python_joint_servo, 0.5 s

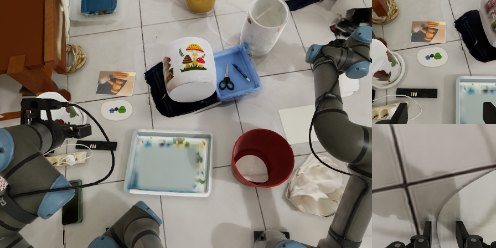R joints -103 -148 -49 -74 90 -12, 778 -627 18, 0 0 -100, -3 -100 0, 32. L joints -46 -55 -109 -86 73 41, 373 369 432, 47 0 -89, -1 -100 0, 88. Camera 147 4 1117, 33 4 -94, 2 -100 -4
right.servo_j([-1.804, -2.591, -0.850, -1.299, 1.579, -0.206])
right.gripper.move(0.032)
left.servo_j([-0.796, -0.954, -1.908, -1.503, 1.268, 0.719])
left.gripper.move(0.088)

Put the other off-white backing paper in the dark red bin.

right.servo_j([-1.804, -2.592, -0.850, -1.299, 1.578, -0.215])
right.gripper.move(0.000)
